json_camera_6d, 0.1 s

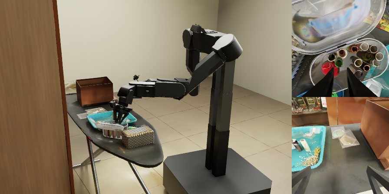R -113 -16 2132, -88 44 -16, -32 -31 90, 99. L -153 136 1771, -26 97 0, -81 -22 55, 23. Camera 823, 0 -94 -34
{"right": {"position": [-0.113, -0.016, 2.132], "rotation": [-0.345, -0.844, -0.410, -0.316, -0.307, 0.898], "gripper": 0.099}, "left": {"position": [-0.153, 0.136, 1.771], "rotation": [-0.529, -0.145, -0.836, -0.807, -0.217, 0.548], "gripper": 0.023}}

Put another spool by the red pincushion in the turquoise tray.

{"right": {"position": [-0.113, -0.016, 2.132], "rotation": [-0.345, -0.844, -0.410, -0.316, -0.307, 0.898], "gripper": 0.099}, "left": {"position": [-0.153, 0.144, 1.769], "rotation": [-0.520, -0.128, -0.844, -0.823, -0.189, 0.536], "gripper": 0.022}}
